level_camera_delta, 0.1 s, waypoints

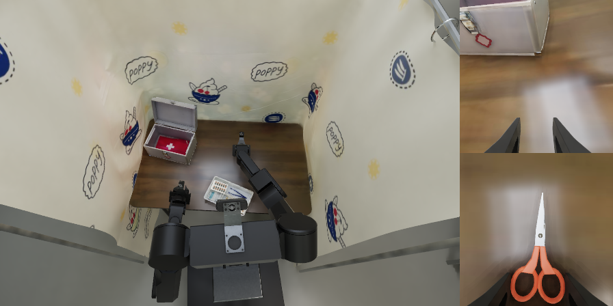R 62 1283 709, 1 90 44, 100 0 -2, 46. L -253 1200 448, -4 53 85, 98 18 -7, 29. Camera 1296, 0 88 48, 100 0 0

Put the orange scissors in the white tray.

R500484503501500500496 L500500500501499499501
